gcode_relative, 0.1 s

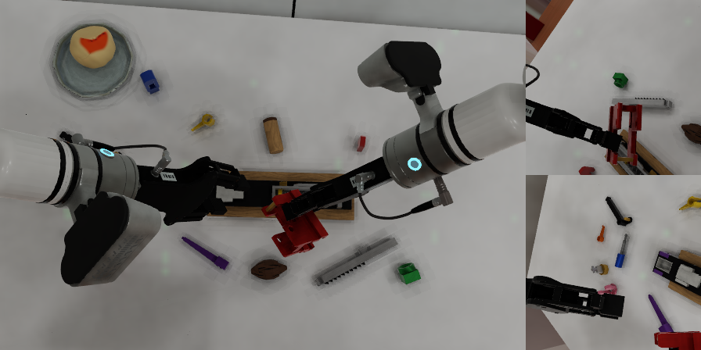R 288 -21 129, -25 67 -70, 32 -63 -71, 27. L 293 68 159, 12 -66 -74, -54 58 -61, 37. Camera 159 19 910, 21 1 -98, 5 -100 0

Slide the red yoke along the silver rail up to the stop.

T1 G91 G1 X0.0 Y0.0 Z0.0 A0.0 B0.0 C0.0 S16.4
T2 G91 G1 X0.3 Y-2.7 Z0.4 A-0.8 B-0.5 C-0.7 S35.6
